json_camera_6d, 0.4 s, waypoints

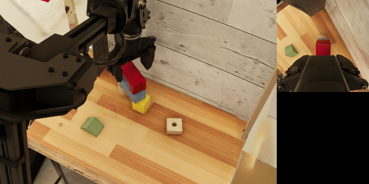R -13 -45 673, 0 57 82, 86 -42 29, 50. Camera 636, 0 -56 -83
{"arm": {"position": [-0.013, -0.045, 0.673], "rotation": [-0.510, -0.710, 0.485, 0.860, -0.420, 0.290], "gripper": 0.050}}

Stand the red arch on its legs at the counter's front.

{"arm": {"position": [-0.013, -0.033, 0.694], "rotation": [-0.514, -0.707, 0.487, 0.858, -0.427, 0.286], "gripper": 0.051}}
